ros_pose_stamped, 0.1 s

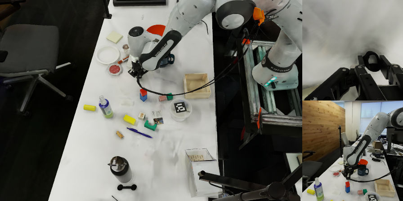R 663 -23 13, 0 0 -100, 67 74 0, 31. Camera 520 697 1056, 5 -47 -88, -99 -11 1
pose: {position: {x: 0.6632, y: -0.0231, z: 0.0134}, orientation: {x: -0.358, y: -0.934, z: 0.001, w: 0.001}}
gripper: {position: 0.0309}

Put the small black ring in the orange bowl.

pose: {position: {x: 0.6619, y: -0.0234, z: 0.0150}, orientation: {x: -0.360, y: -0.933, z: 0.003, w: 0.001}}
gripper: {position: 0.0000}
